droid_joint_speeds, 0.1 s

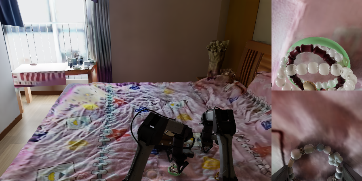R joints -8 129 99 -57 0 94, 440 -292 41, 7 -1 -100, -98 20 -7, 56. L joints -49 118 88 -61 -2 22, 256 -51 69, 1 4 -100, -94 -33 -2, 92. Camera -704 233 897, 93 -6 -36, -6 -100 0

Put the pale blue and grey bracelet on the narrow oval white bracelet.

[-0.01, -0.06, 0.20, -0.12, -0.03, -0.01, 0.47, 0.00, -0.09, 0.16, -0.09, -0.01, 0.00, 0.06]
